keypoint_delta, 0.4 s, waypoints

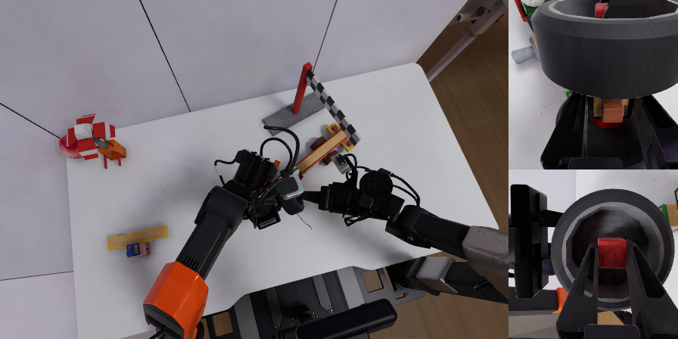R 95 651 127, -91 36 22, 40 91 14, 20. L 47 670 111, 45 88 14, 34 -2 -94, 31. Camera 823, 0 96 28, 100 0 0

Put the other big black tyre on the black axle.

R499499501508515505492479499 L498500501490500530511499472
